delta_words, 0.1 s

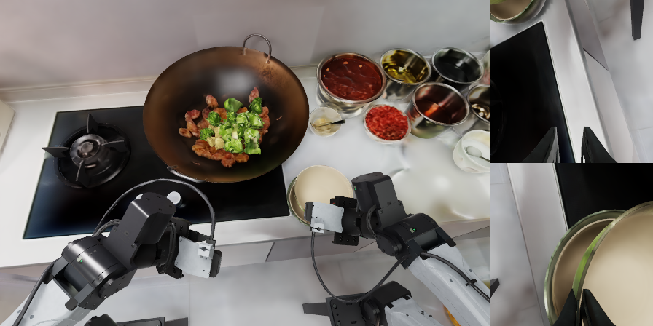R 187 667 191, -43 84 34, 12 -32 94, 4. L -89 601 119, 55 79 25, -15 39 -91, 18. Camera 783, 0 89 46, 100 0 0

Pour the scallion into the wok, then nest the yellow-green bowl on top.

R left 1 down 6 away 9 tipaway 1 cw 1 close 4 L right 0 tipaway 0 open 1
